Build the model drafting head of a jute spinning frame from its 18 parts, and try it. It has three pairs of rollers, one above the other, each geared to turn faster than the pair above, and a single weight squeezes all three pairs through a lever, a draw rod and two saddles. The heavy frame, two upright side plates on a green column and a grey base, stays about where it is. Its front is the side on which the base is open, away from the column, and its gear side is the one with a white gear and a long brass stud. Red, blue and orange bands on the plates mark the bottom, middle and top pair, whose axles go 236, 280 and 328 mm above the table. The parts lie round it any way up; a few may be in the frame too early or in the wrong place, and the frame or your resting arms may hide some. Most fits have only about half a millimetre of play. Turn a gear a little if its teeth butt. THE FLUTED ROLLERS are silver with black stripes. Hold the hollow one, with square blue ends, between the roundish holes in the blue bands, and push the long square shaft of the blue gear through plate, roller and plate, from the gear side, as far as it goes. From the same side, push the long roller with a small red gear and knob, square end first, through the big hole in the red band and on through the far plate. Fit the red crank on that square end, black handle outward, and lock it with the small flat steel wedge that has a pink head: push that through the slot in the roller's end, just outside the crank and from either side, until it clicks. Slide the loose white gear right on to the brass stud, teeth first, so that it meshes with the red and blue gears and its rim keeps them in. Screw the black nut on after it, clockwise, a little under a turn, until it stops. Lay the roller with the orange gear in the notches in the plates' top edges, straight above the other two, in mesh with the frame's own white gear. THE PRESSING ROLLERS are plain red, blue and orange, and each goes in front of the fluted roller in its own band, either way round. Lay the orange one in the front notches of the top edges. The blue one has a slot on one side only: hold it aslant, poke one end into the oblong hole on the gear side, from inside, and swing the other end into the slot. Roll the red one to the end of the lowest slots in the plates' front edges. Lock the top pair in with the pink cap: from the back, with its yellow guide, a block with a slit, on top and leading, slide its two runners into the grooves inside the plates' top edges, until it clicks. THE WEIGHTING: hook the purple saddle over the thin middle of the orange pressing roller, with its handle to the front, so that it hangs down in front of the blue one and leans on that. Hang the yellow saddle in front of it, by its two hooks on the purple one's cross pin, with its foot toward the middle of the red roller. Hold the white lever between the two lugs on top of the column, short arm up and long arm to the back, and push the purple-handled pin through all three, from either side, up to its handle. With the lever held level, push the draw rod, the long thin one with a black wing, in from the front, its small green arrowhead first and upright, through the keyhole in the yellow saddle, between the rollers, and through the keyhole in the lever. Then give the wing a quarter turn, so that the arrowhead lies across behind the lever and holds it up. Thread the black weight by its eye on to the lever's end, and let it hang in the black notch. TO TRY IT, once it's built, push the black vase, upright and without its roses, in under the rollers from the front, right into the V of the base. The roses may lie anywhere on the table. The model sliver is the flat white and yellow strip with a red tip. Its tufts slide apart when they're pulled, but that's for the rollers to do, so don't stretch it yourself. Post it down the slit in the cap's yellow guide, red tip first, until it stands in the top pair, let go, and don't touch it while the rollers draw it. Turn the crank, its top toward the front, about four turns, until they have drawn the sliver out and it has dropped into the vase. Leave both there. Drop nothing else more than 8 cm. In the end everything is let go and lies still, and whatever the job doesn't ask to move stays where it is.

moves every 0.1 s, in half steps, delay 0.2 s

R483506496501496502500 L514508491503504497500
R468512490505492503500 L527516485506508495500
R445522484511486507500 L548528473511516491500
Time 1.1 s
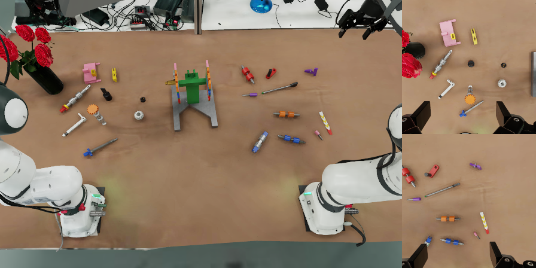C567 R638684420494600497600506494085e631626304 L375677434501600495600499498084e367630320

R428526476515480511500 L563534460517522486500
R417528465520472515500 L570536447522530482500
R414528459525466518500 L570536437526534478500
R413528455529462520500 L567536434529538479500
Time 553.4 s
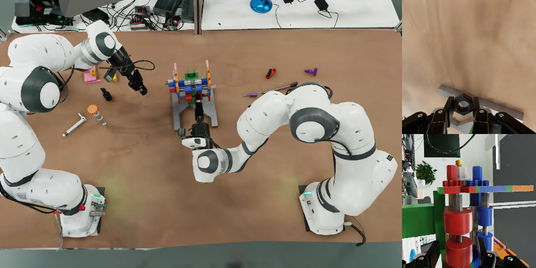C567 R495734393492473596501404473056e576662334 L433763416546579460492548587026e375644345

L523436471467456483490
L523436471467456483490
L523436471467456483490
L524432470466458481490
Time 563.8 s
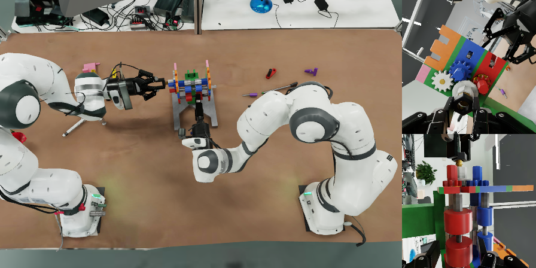C567 R495734393492473596501404473056e576662334 L461729405600500508504587451026e372634329

L506500501
L510500502
L510500499
L507500499
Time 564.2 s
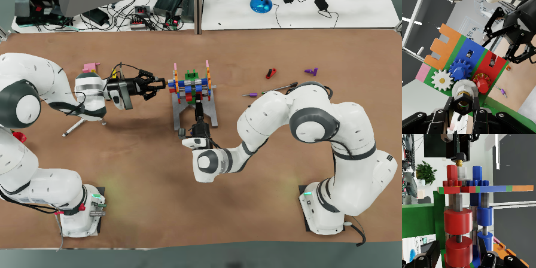C567 R495734393492473596501404473056e576662334 L462729406600500509504587450026e372634329

L507500499
L507500499
L507500499
L507500499
L507500499
L507500499
L507500499
L507500499
L507500499
L507500499
L507500499
L507500496
L509498495500502500490
L509498495
L509498495
L509498495
L509498495
L509498495
L509498495
L509498495
L509498495
L509498495
L509498495
L509498495
L509498495
L509498495
L509498495489502499490
L506498495477502498490
L505498496469502497490
L502500496466502497490
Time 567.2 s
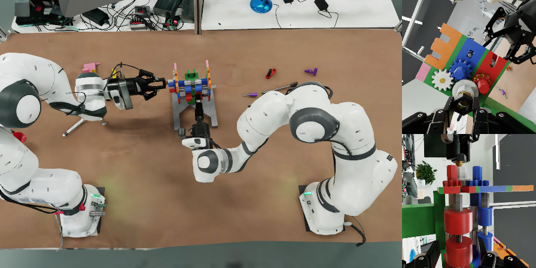C567 R495734393492473596501404473056e576662334 L462729406600500509505584447026e372634329

L500500497472502497490
L493500498477500498490
L495500497486500499490
L497500497492500499490
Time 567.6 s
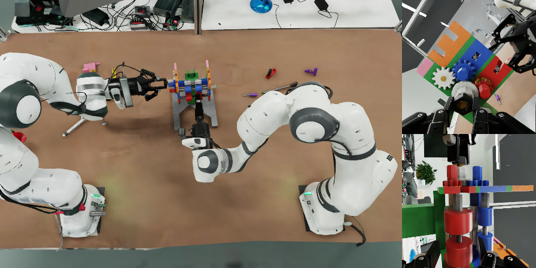C567 R495734393492473596501404473056e576662334 L463729406600500508506575435026e372634330

hold
L500500497
hold
hold
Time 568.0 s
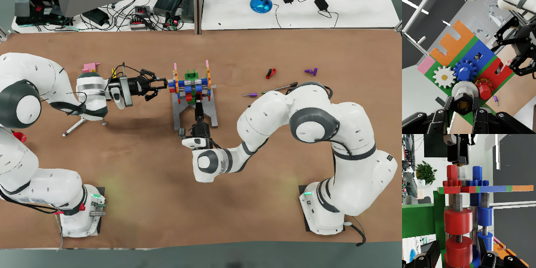C567 R495734393492473596501404473056e576662334 L463729406600500508506574432026e372634330

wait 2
L502500499514500501490
L504500499531500503490
L504500499545500504490
L504500499554500505490
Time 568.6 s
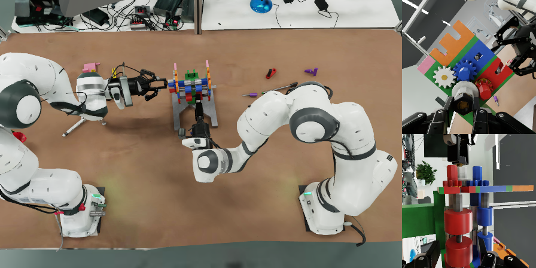C567 R495734393492473596501404473056e576662334 L463729406600500508505576435026e372634330

L504500499556500505490
L504500499556500505490
L504500499556500505490
L504500499556500505490
